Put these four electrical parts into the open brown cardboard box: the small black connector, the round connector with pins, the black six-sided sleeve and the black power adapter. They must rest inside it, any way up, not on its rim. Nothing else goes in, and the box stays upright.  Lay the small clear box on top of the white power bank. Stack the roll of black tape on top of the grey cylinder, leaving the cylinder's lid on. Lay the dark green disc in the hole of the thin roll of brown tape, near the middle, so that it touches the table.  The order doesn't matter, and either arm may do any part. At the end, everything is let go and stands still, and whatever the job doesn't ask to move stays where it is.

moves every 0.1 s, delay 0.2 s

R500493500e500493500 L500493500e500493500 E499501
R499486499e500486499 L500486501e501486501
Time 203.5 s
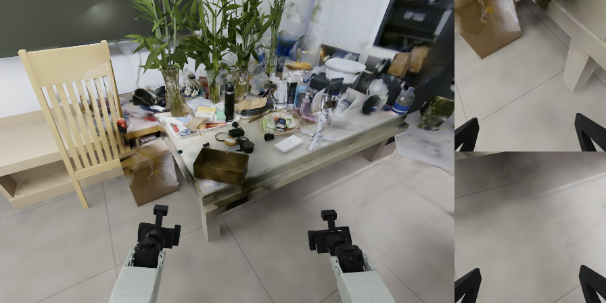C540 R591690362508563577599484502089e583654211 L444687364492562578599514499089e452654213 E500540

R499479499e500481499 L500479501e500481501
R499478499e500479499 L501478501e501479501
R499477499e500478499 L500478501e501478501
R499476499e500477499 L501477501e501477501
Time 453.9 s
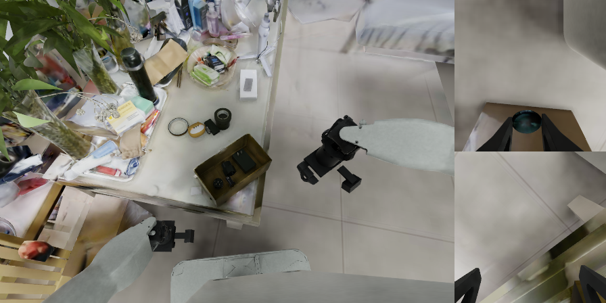C565 R569667310500600500418501443089e660577263 L446727269501600500501500400027e394625187 E494563

L494414511500493501500
L496421530500494500500
L497427547501494500500e492498533
L501441572502493501500e508517550
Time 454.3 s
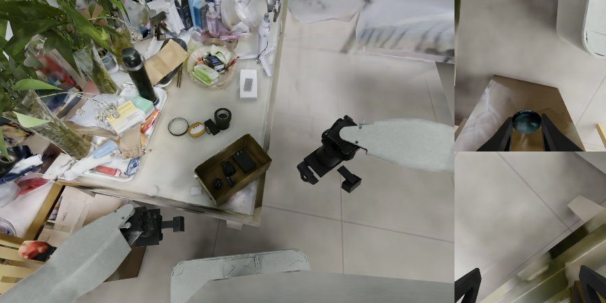C565 R569667310500600500418501443089e660577263 L444694272500600497510497401027e383615190 E494563

L508456584503494501500
L519476591500495499500e529530580
L519484609500495500500e540532595
L521485631501495500500e550529611
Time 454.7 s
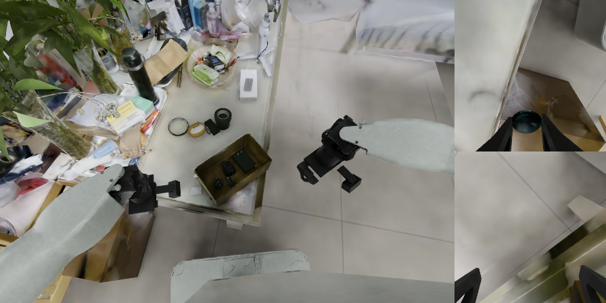C565 R569667310500600500418501443089e660577263 L444679292500600499515499401027e384617204 E494563

L525484650502495500500e559524627
L529485664501495500500e569517639
L533485676501496500500e580508650
L535491673501497500500e584501647
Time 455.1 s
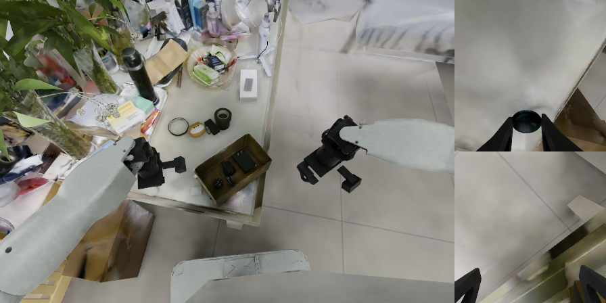C565 R569667310500600500418501443089e660577263 L447680315499600499521500402027e393624222 E494563

L535494671501497500500e588494644
L533500652e582491629
L531506633e576489613
L527503607e563488592
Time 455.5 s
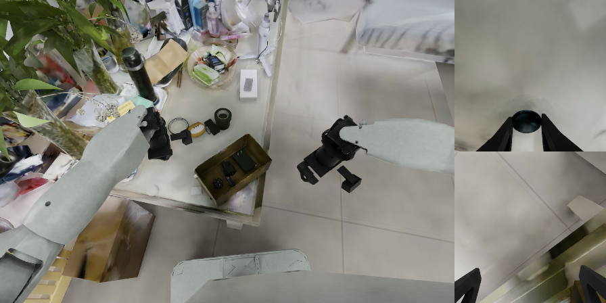C565 R569667310500600500418501443089e660577263 L449682337500600499524499403027e403626239 E494563

L524500581e549488570
L520496555e535490548
L513494530500501499495e519494526
L506496509500501499495
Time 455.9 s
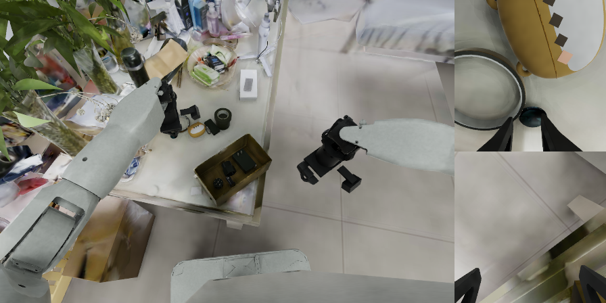C565 R569667310500600500418501443089e660577263 L455683362499600500525501403026e415625257 E494563

L500503496499500499495
L500500500500500500495
L500500500500500500495
L500500500500500500495
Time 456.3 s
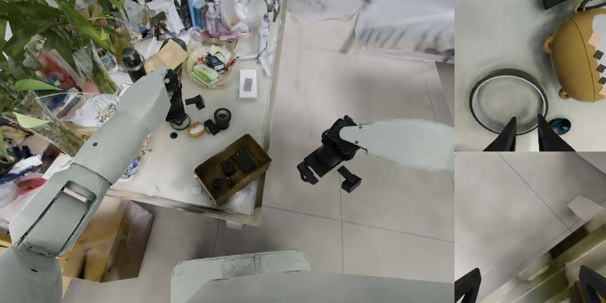C565 R569667310500600500418501443089e660577263 L457682365500600501524501403016e419623263 E494563

L499500499500500500495
L499500499500500500495
L499500499500500500495
L500500499499500500495
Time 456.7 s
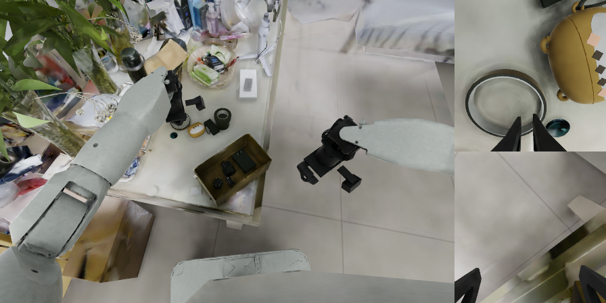C565 R569667310500600500418501443089e660577263 L457682365499600501524501403008e420623263 E494563

hold
hold
hold
hold
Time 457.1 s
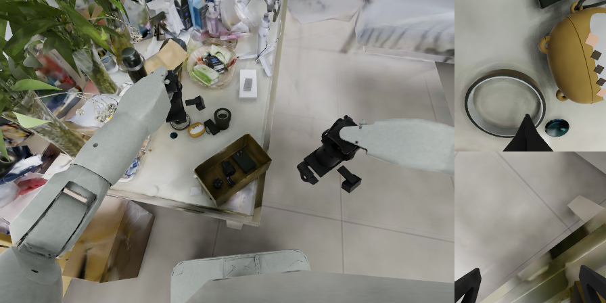C565 R569667310500600500418501443089e660577263 L457682364500600501524501403000e420623263 E494563

L498500511500500500517
L497498523500500500517
L498498530501500500517
L502497532501500499507
L500498528
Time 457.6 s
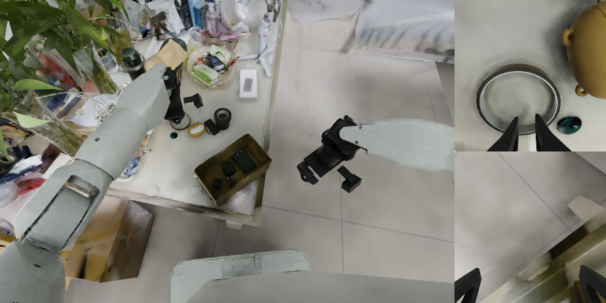C565 R569667310500600500418501443089e660577263 L455683370498600500524500403019e422622266 E494563

L500500500500500500500 B500500500
L500500500500500500500
L502500499
L503500499
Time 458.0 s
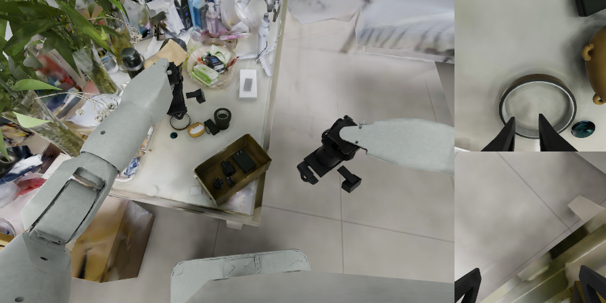C565 R569667310500600500418501443089e660577263 L456682372498600501523501403022e424621269 E494563

L501502499
L501503499
L501502499
L501502499e511511496
L500502499e523519493
L506504499e532523491
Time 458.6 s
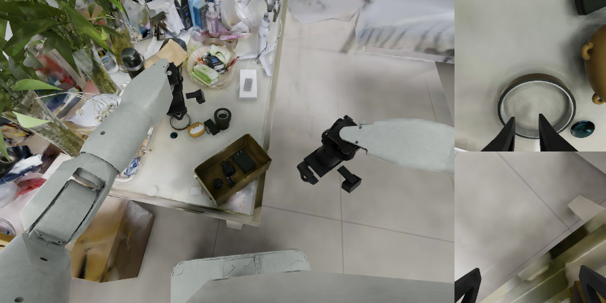C565 R569667310500600500418501443089e660577263 L454680373497600502524503403022e427623268 E494563

L510510494e536524491
L507508495e539523491
L499503498e541521492
L494503498
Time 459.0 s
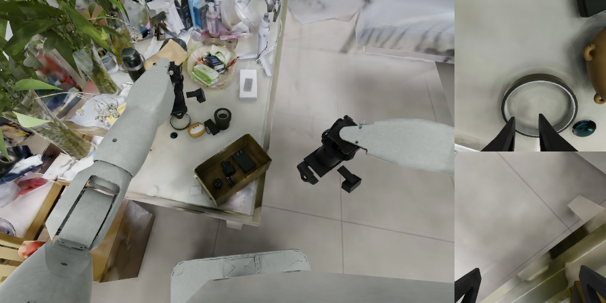C565 R569667310500600500418501443089e660577263 L458682372499600502522502402022e435628266 E494563

L495504497
L494503497
L492501499
L496502499
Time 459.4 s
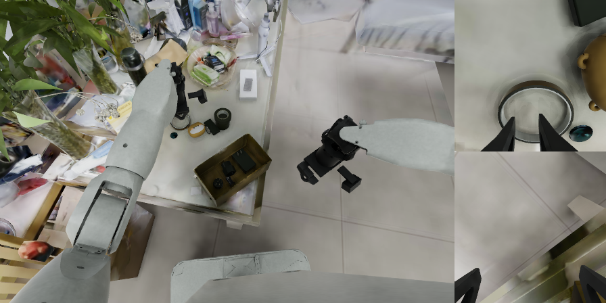C565 R569667310500600500418501443089e660577263 L457681373498600502522502403022e441631265 E494563

L500504498
L500503499
hold
L497500501
